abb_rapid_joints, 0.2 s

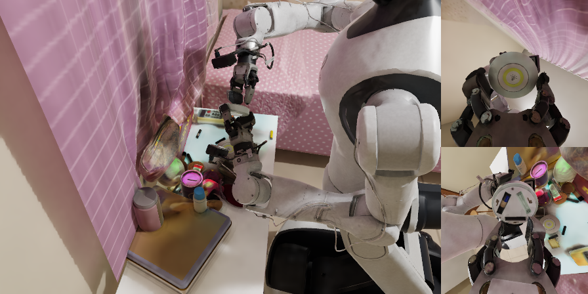R joints -31 -29 36 -114 15 -12 66, 339 -88 267, -5 77 -64, 80 -36 -49, 47. L joints 95 -100 -79 -93 -32 13 -62, 351 -52 262, 42 -80 43, 46 59 66, 95. Camera 174 754 936, 19 -68 -71, -97 -26 -1
T_ROB_R: MoveAbsJ [-31.3,-29.0,36.1,-113.8,14.9,-12.1,66.0], vmax, fine, tool0;
T_ROB_R: g_MoveTo 47.5;
T_ROB_L: MoveAbsJ [95.1,-100.3,-79.1,-93.0,-32.3,12.9,-61.7], vmax, fine, tool0;
T_ROB_L: g_MoveTo 95.3;

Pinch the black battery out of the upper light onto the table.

T_ROB_R: MoveAbsJ [-31.5,-29.7,35.6,-113.7,14.0,-11.8,65.6], vmax, fine, tool0;
T_ROB_R: g_MoveTo 46.5;
T_ROB_L: g_MoveTo 60.0;
